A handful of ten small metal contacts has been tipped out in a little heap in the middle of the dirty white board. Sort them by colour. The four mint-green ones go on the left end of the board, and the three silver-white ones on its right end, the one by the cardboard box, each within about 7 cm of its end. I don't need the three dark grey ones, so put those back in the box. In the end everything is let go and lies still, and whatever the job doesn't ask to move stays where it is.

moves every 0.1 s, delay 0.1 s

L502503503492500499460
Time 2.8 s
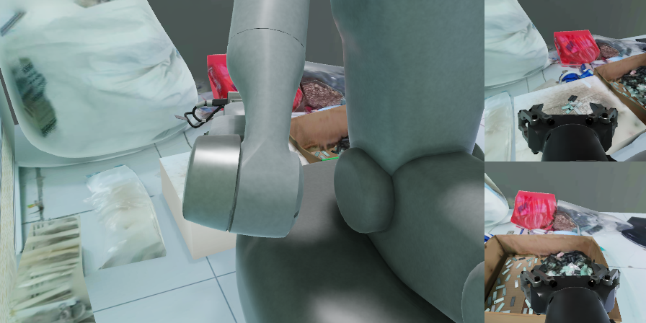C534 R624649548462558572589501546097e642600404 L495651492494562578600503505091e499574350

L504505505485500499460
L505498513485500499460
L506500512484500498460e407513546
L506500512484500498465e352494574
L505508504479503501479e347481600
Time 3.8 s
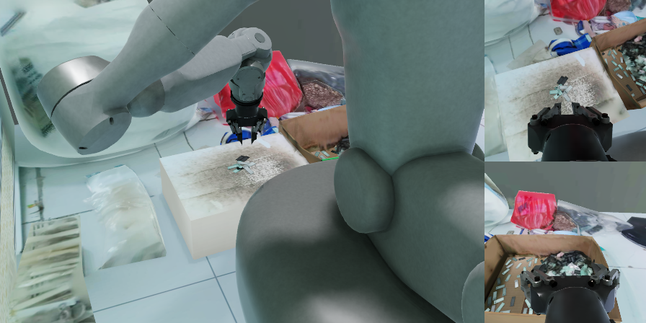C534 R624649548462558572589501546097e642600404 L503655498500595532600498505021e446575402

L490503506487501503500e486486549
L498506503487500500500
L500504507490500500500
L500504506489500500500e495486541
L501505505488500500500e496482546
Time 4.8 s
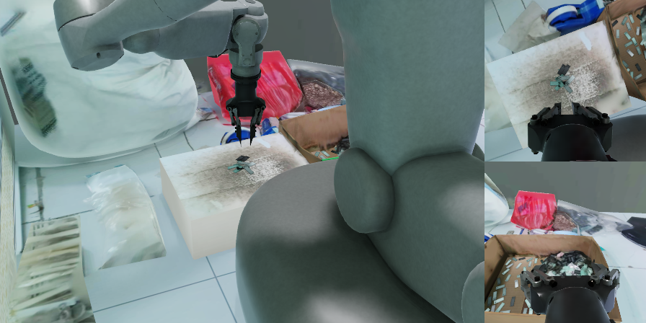C534 R624649548462558572589501546097e642600404 L502658501500600501600500505021e440565439

hold
L500508501499491500500
L501516503499483500500
L502519504500481500500
L502519504500481500500e502499509
L502519504500480500500e502498511
L500519505500481500500
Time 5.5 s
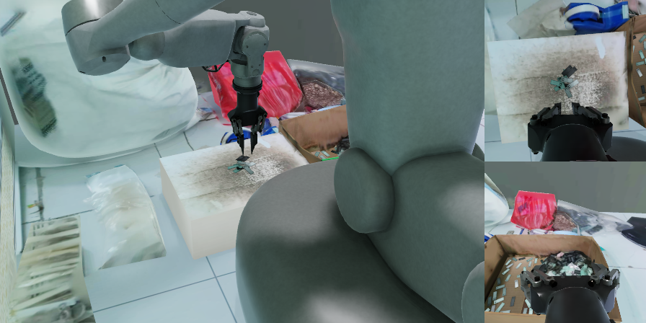C534 R624649548462558572589501546097e642600404 L503666503500600501592500538021e442568441

L503520503499481499500
L502519504499481500500
L501511504500489500500
L501509502500491500500
L501509503500489500500e502501505
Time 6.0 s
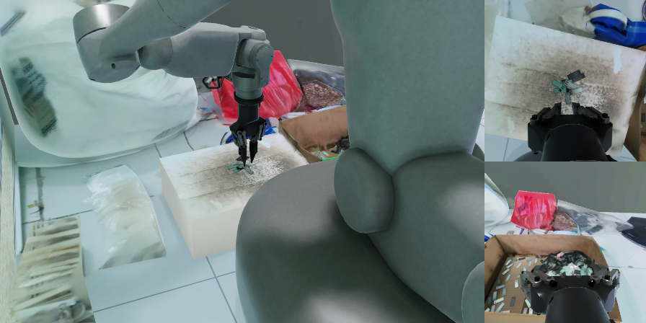C534 R624649548462558572589501546097e642600404 L504674505500600500579500562021e445572442

L503510502500490499500e503500506
L500508503500492500500
L500508501499496500500
L501508499
L501506499
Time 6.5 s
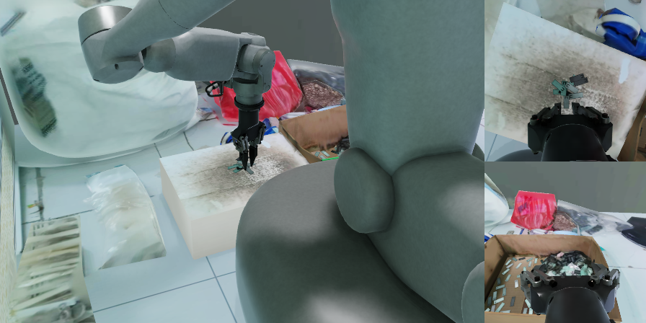C534 R624649548462558572589501546097e642600404 L505678506500600500571500570021e446572444

L501504499
L501503500e499496505
L500504500e498495505
L499503500
L498502499
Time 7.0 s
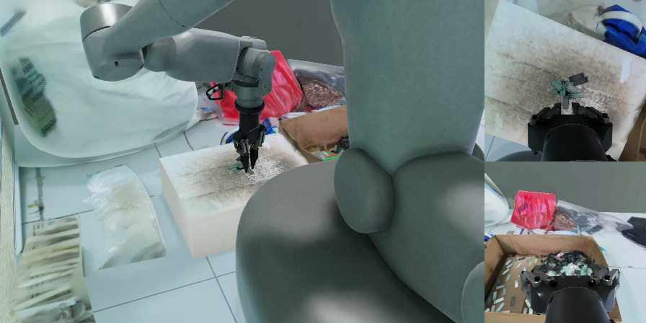C534 R624649548462558572589501546097e642600404 L505680506500600500572500570021e446572445

hold
hold
hold
L500501500500500500487
L500501500500500500487
L500500500500500500492
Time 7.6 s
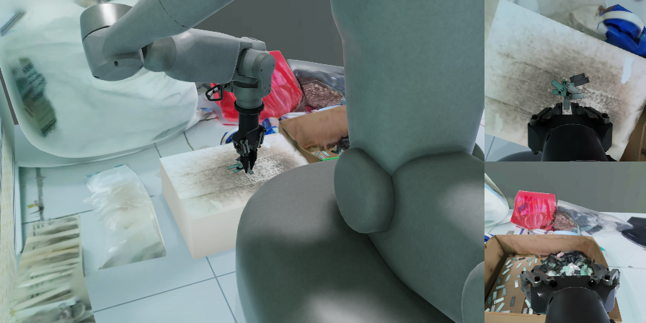C534 R624649548462558572589501546097e642600404 L505680506500600500571500570011e446572445

hold
L500491500
L500482500
L513475511
L526473520e509498524
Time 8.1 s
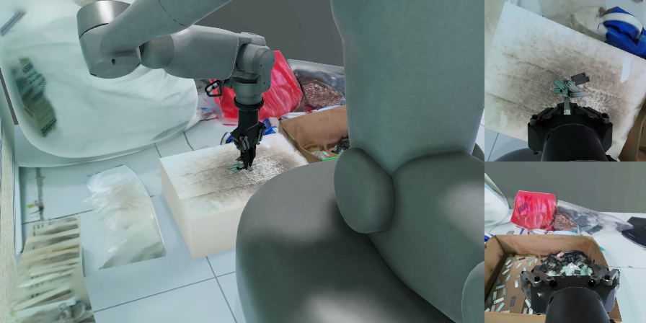C534 R624649548462558572589501546097e642600404 L505675506499600499571502570011e446571446

L523483516e508498520
L507495505
L499501498
L500500499
hold
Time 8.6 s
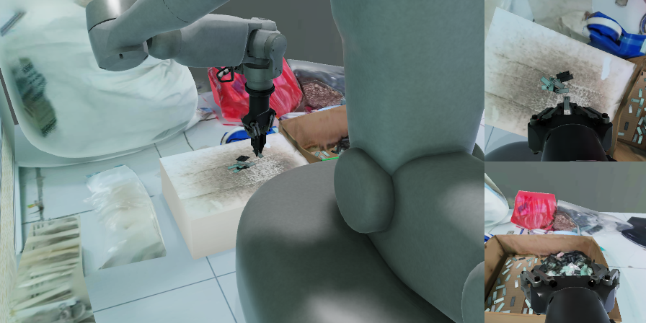C534 R624649548462558572589501546097e642600404 L511670510501600500571500570011e449570453

L511500507500507500500
L522500515500515500500
L529500520501518500500
L526501519500517501500
L524504517500517501500e519496530
L521506517500515500500e517494527
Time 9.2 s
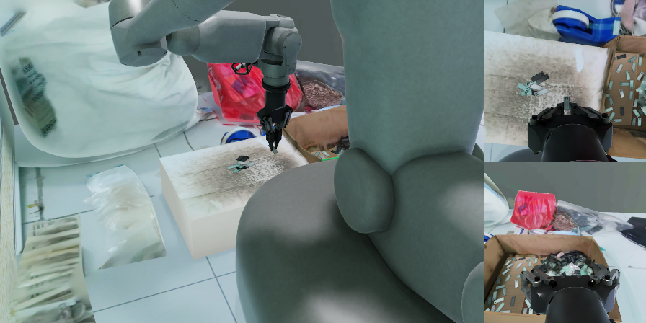C534 R624649548462558572589501546097e642600404 L524671518501600500589500546011e456572462

L513506511500510501500
L509509508500508501500
L508510506500508500500
L506510505500507500500
L504508504500506500500e505494511
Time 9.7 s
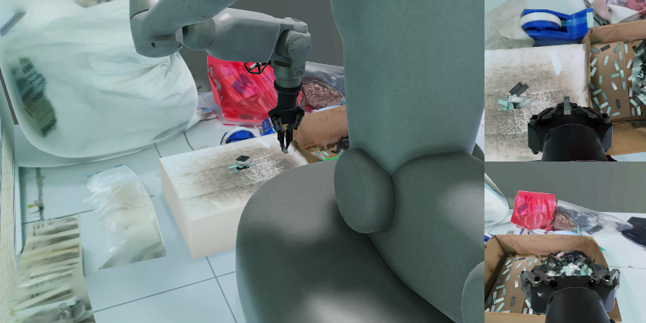C534 R624649548462558572589501546097e642600404 L529675522500600500595500531011e462571470

L504507503500505500500e504493511
L503505504500504501500
L503504502
L502504502
L500506501
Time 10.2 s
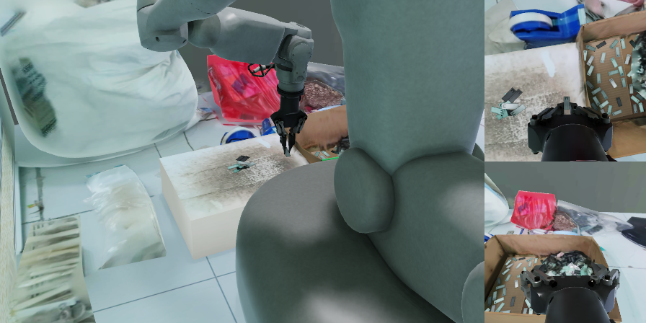C534 R624649548462558572589501546097e642600404 L530678523500600500597500526011e464570473

L501506500
L501503499e500496504
Le499495504
hold
hold
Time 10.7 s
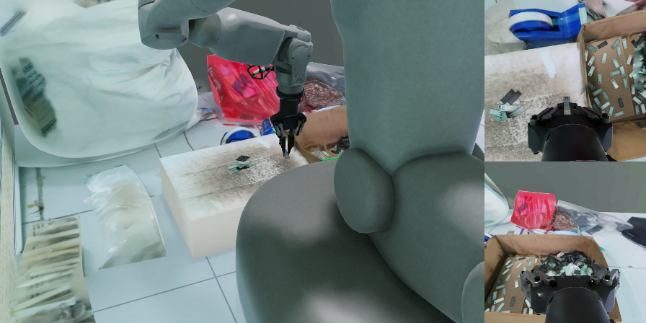C534 R624649548462558572589501546097e642600404 L530679523500600500597501525011e464569473

hold
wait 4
L501500500500501500507
L501500500500501500507
L500492500500500500505
L499484500
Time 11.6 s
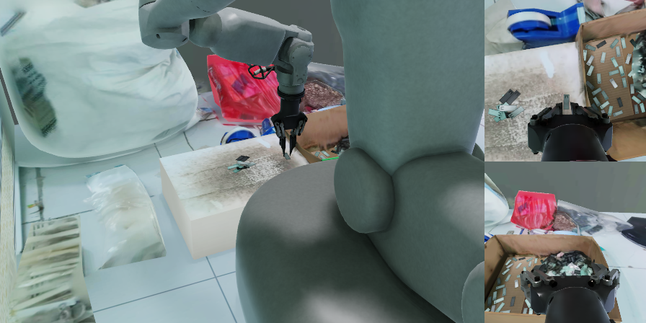C534 R624649548462558572589501546097e642600404 L531679523500600499597501525017e463568474

L493485499500508499500
L489490498500517499500
L483494495500519500500
L485494494500519499500e487477504
L484496494500519499500e488474506
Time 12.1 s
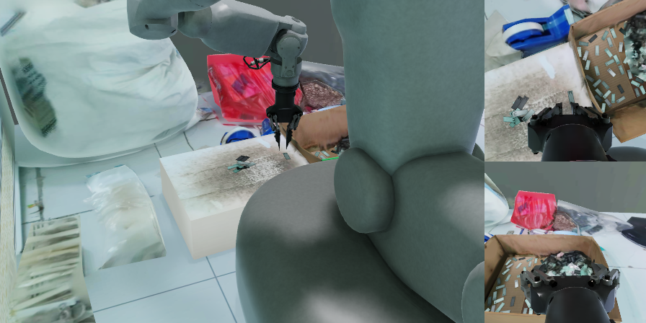C534 R624649548462558572589501546097e642600404 L527673521502600499600498499017e459561475

L482496496500520501500
L483498493499520500500
L484499494499519499500e503443529
L478499496500520502500
L479500494500520502500
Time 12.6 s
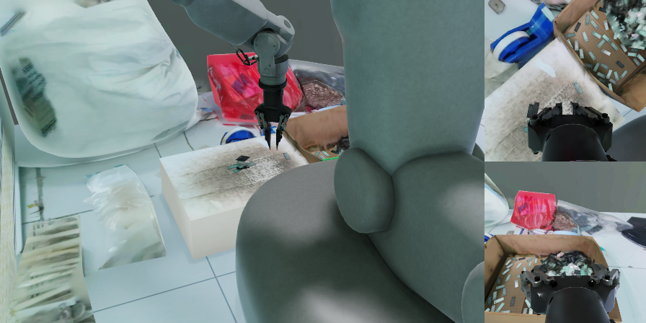C534 R624649548462558572589501546097e642600404 L519672520503600498593497463017e457542482

L482501491499520500500e511464517
L482501493499520500500e511469514
L481501494499519501500
L483502493499519500500
L484501493499519500500
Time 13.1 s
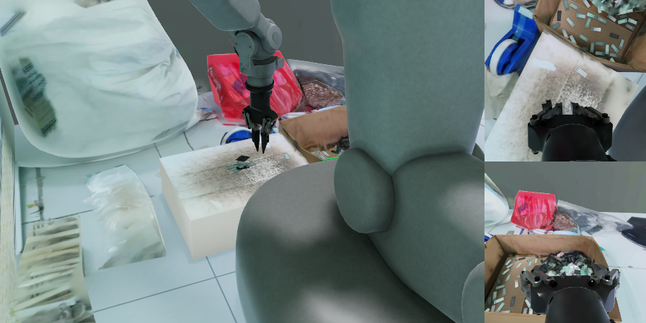C534 R624649548462558572589501546097e642600404 L511673517503600496573495432017e461527488

L483501494499519500500e514477511
L484501495499519500500e519475514
L482501495500520501500
L481502494500519500500
L484501493499519499500e515484508
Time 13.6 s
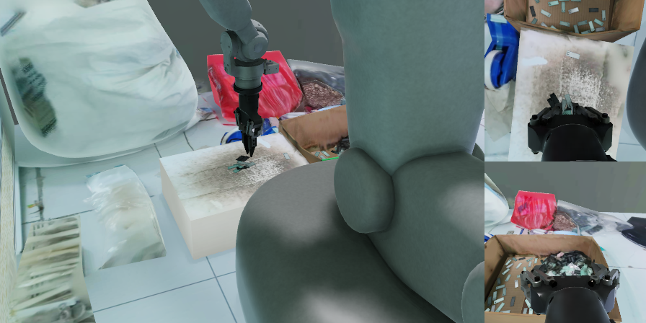C534 R624649548462558572589501546097e642600404 L503673514502600494545494411017e466519492

L484501494499519500500e517485510
L482501495499519501500
L483502493499519500500
L483501495500519499500
L487505496500511500500
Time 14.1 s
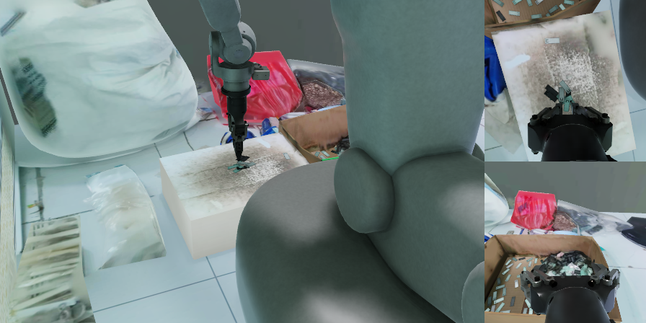C534 R624649548462558572589501546097e642600404 L496674511501600493510493401017e470515494

L490508496
L495509498e494510497
L495507499e493509497
L498507500
L500507501
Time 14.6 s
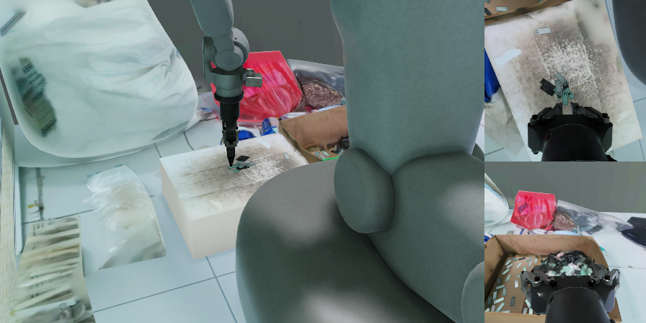C534 R624649548462558572589501546097e642600404 L492678510500600492508492401017e469517494

L501506501
L501504502
L501504502
L501504502
L502503501
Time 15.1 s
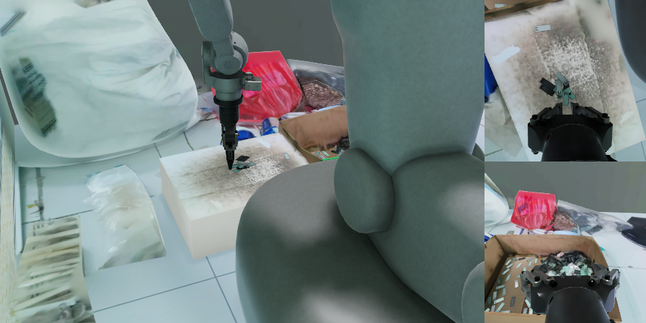C534 R624649548462558572589501546097e642600404 L492680510500600492508492401017e469518494

L502502502
L502501502
L501500502
L501500501
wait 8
L500501500500500500491
L500501500500500500491
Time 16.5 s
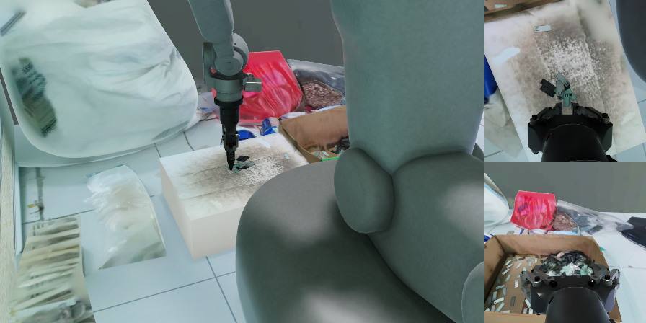C534 R624649548462558572589501546097e642600404 L492680510500600492508492401014e469519494

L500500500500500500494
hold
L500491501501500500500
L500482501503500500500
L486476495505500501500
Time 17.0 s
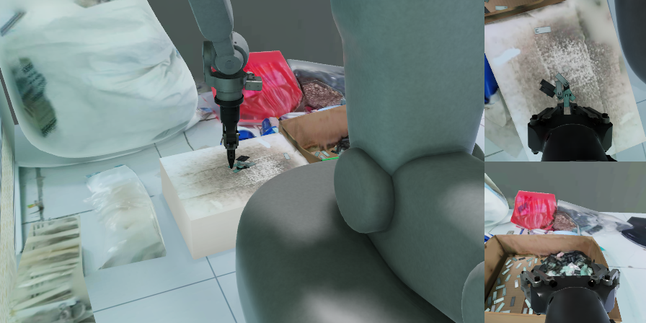C534 R624649548462558572589501546097e642600404 L493677511501600495508495400011e467517493

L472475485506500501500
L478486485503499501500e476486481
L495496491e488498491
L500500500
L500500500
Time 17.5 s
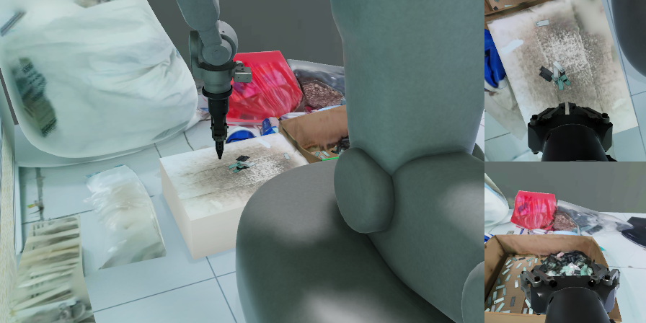C534 R624649548462558572589501546097e642600404 L486670507500600500508500400007e460510487

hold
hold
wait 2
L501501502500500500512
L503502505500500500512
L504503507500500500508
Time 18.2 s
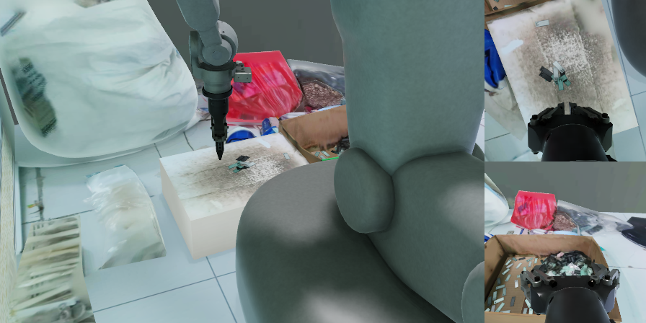C534 R624649548462558572589501546097e642600404 L486671508500600500508500400016e461510487

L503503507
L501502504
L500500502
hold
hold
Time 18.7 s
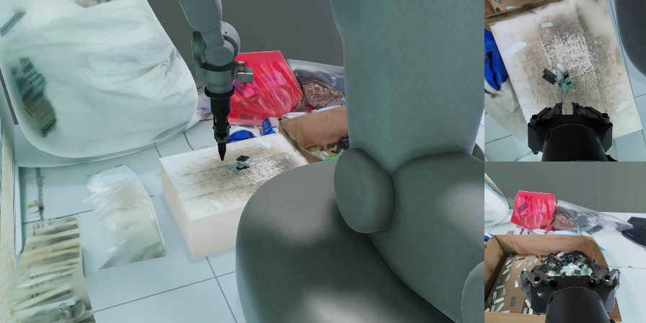C534 R624649548462558572589501546097e642600404 L487672510500600500508500400018e461512488

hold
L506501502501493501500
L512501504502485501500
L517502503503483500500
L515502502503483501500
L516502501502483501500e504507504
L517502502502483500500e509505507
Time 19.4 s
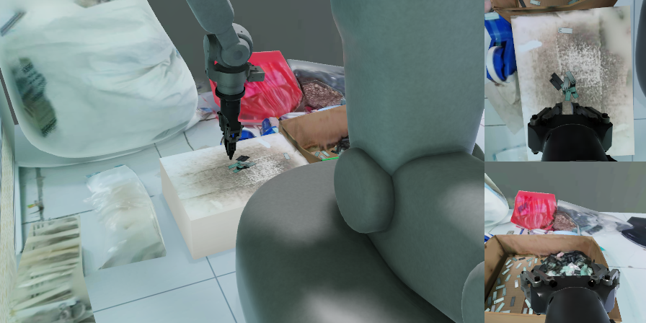C534 R624649548462558572589501546097e642600404 L494672511497600504539505408018e460516488

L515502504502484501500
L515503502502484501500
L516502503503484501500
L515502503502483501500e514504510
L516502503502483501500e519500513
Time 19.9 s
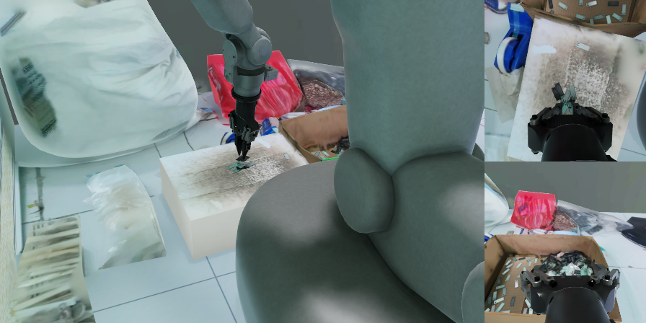C534 R624649548462558572589501546097e642600404 L502673512493600506566509425018e463521490

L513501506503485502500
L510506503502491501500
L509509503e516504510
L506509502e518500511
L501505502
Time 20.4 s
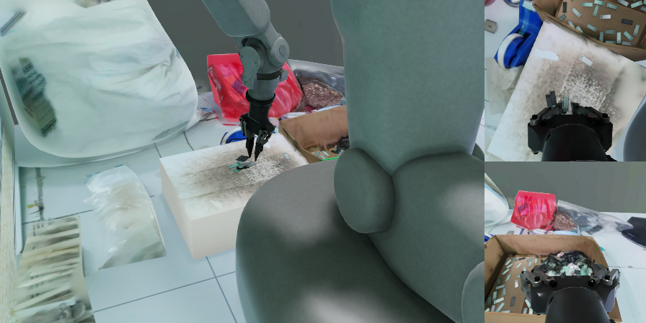C534 R624649548462558572589501546097e642600404 L508676514491599508575512435018e469523494

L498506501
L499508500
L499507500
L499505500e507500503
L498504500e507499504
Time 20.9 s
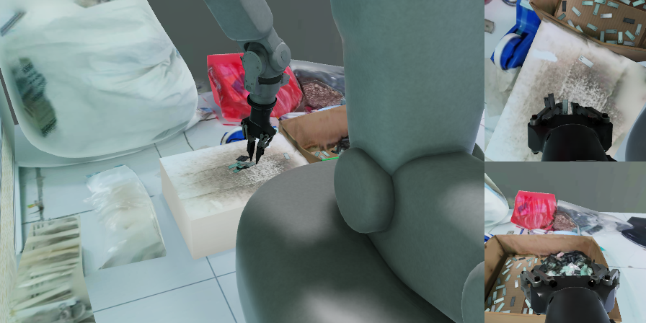C534 R624649548462558572589501546097e642600404 L508679514491599508575512435018e472524496

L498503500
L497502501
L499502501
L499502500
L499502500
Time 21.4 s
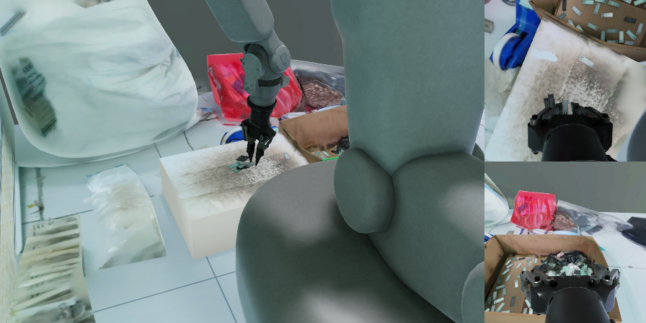C534 R624649548462558572589501546097e642600404 L507680514491599508575512435018e474524497

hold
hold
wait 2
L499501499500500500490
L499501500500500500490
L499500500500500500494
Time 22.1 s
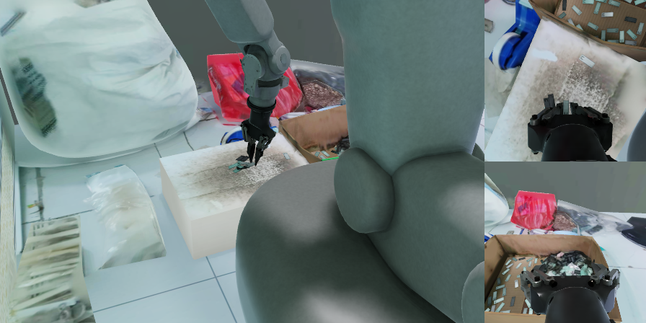C534 R624649548462558572589501546097e642600404 L507680514491599508575512435011e474524496

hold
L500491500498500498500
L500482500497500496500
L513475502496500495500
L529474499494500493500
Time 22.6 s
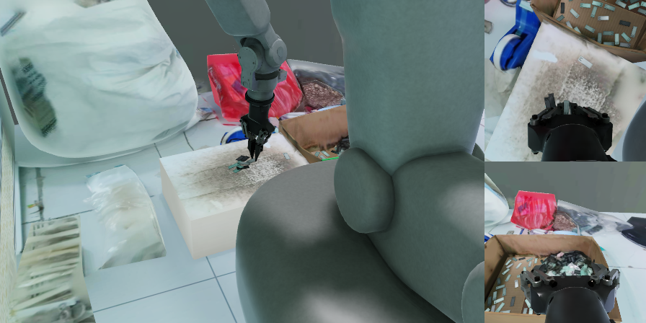C534 R624649548462558572589501546097e642600404 L509674514495600503576506435011e472520496

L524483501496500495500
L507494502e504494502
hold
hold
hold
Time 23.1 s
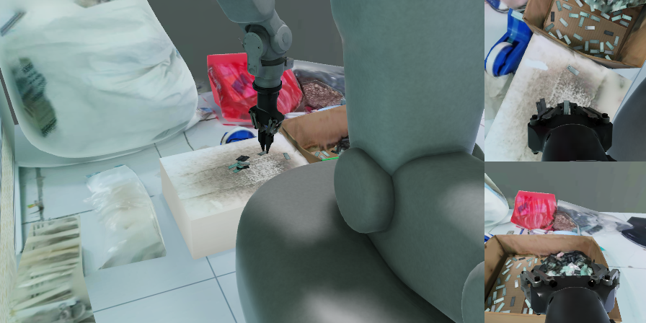C534 R624649548462558572589501546097e642600404 L515670514499600500576500435011e474517497

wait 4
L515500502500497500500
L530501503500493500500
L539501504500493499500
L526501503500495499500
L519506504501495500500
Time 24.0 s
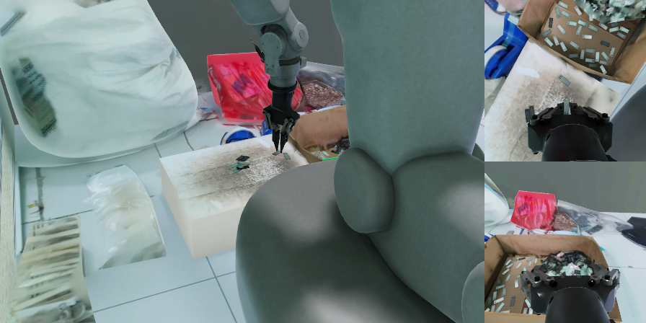C534 R624649548462558572589501546097e642600404 L526671514500600499582500442011e479520499

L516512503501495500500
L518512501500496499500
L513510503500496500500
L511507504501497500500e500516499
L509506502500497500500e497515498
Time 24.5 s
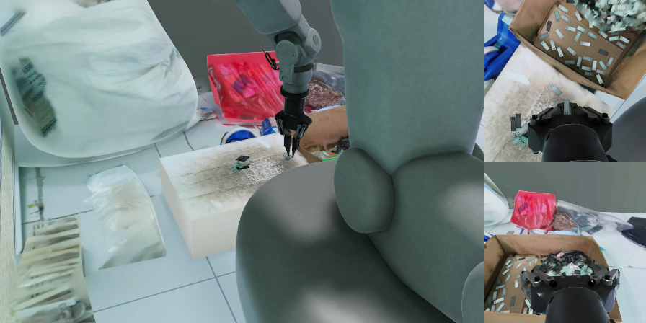C534 R624649548462558572589501546097e642600404 L533676516500600500586500449011e483526500

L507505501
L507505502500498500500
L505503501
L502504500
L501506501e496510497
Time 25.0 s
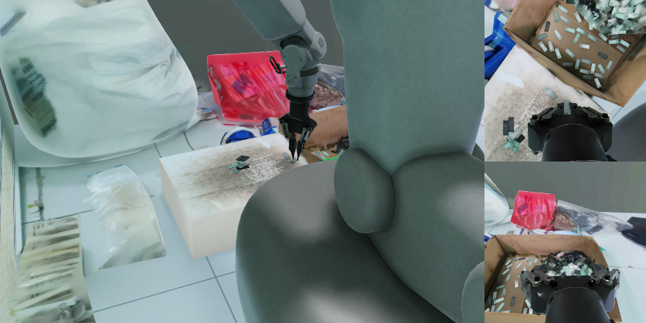C534 R624649548462558572589501546097e642600404 L535678516500600499587500451011e483530500

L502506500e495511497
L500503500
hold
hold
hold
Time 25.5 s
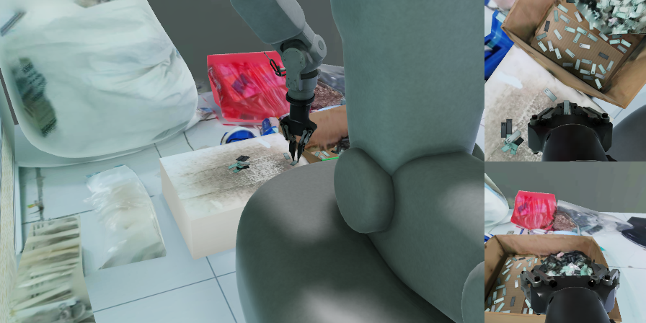C534 R624649548462558572589501546097e642600404 L536679516500600500587500451011e482532499

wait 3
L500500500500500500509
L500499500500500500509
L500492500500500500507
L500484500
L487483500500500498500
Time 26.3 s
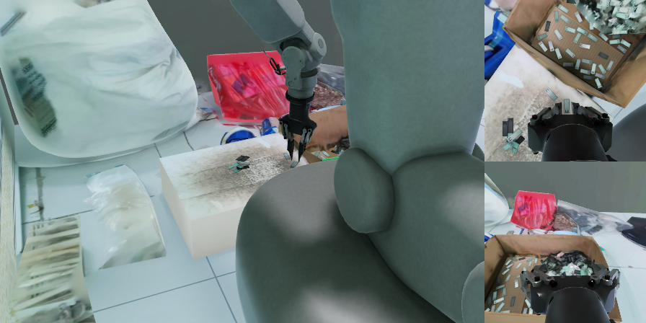C534 R624649548462558572589501546097e642600404 L535676516500600500587500451019e479531498

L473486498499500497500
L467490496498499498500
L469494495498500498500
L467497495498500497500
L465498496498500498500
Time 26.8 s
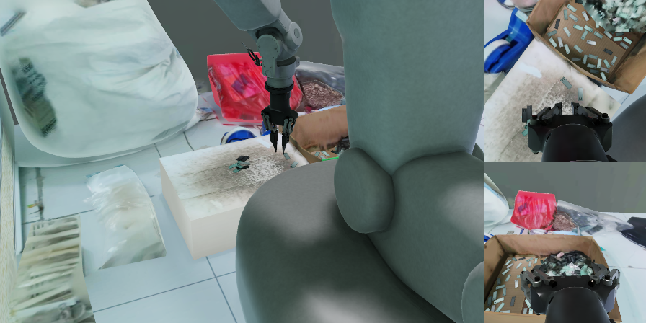C534 R624649548462558572589501546097e642600404 L521672515505600497587494451020e469523494

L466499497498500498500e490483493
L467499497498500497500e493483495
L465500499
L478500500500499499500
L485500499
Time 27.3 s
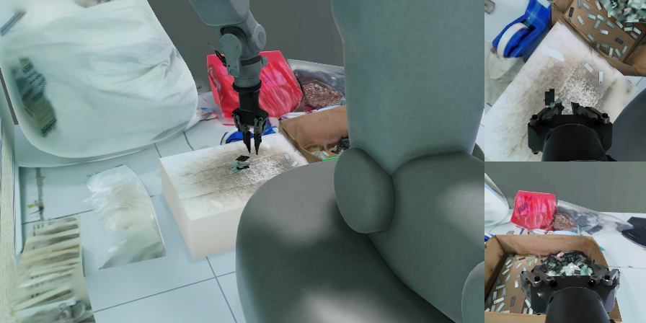C534 R624649548462558572589501546097e642600404 L506672514509599495587490452020e463518490

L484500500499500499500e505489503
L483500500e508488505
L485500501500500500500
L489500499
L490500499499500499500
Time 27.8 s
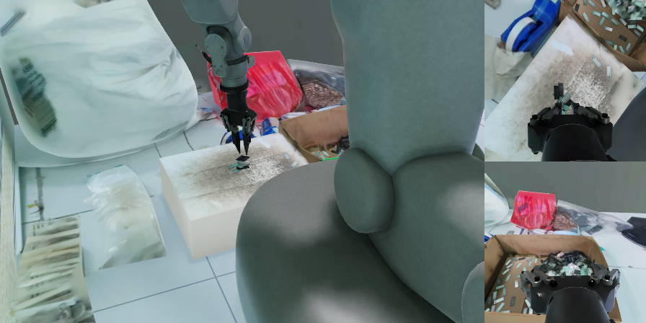C534 R624649548462558572589501546097e642600404 L500672513511599494587488452020e463515490

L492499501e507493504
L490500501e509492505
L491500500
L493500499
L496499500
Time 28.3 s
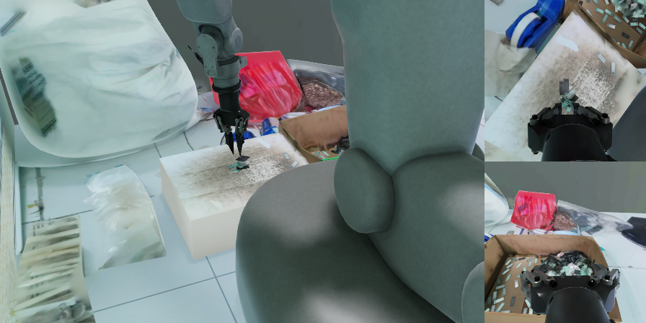C534 R624649548462558572589501546097e642600404 L496672513511599493587487452020e464513490

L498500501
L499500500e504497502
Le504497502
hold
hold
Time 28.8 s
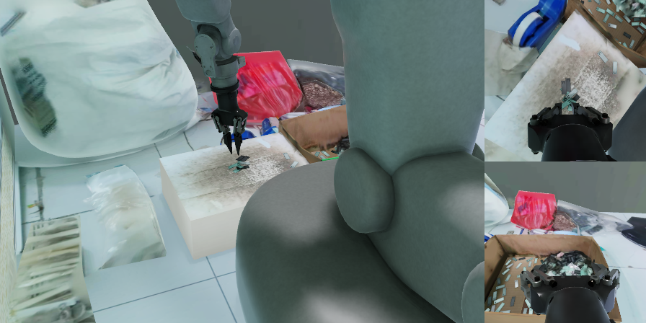C534 R624649548462558572589501546097e642600404 L495672513511599493587487452020e465514491

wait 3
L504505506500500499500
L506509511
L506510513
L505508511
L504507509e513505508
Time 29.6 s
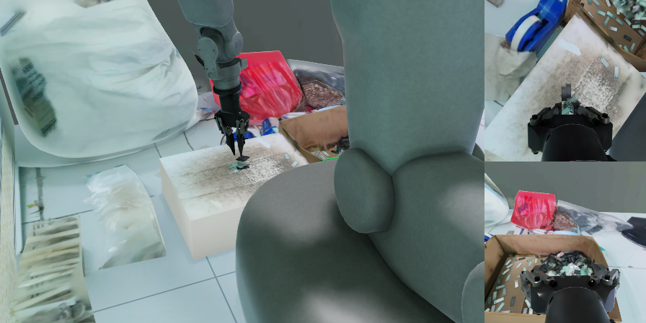C534 R624649548462558572589501546097e642600404 L498675517512599493586486452020e467516493

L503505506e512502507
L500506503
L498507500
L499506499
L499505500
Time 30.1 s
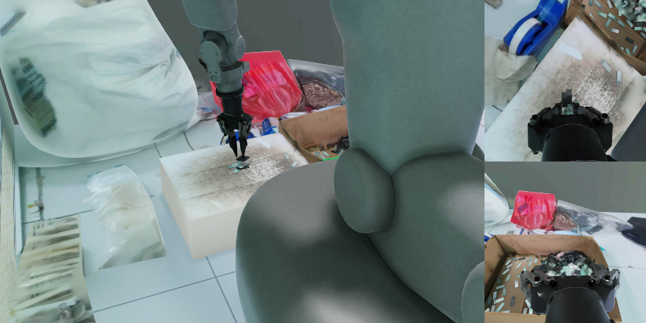C534 R624649548462558572589501546097e642600404 L499678518512599493587486452020e470518495

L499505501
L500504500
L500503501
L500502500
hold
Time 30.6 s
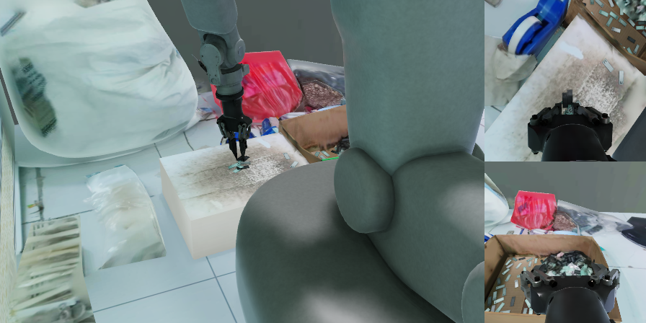C534 R624649548462558572589501546097e642600404 L499679518512599493587486452020e471520495

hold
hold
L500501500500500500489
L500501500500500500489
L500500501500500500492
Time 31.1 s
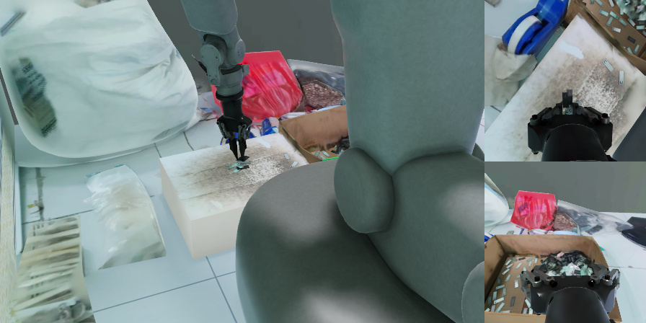C534 R624649548462558572589501546097e642600404 L499679518512599493587486452012e471519495

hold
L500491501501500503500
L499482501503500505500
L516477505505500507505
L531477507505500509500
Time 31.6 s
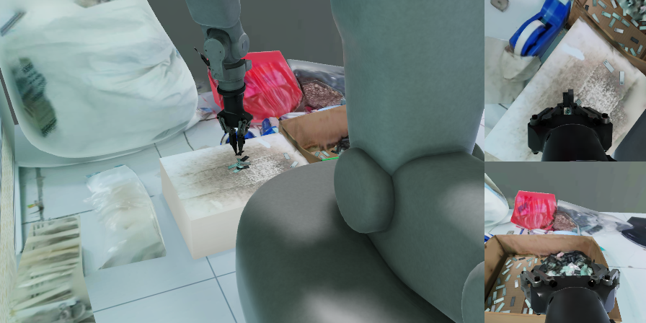C534 R624649548462558572589501546097e642600404 L498674520504600498588495453012e472515495

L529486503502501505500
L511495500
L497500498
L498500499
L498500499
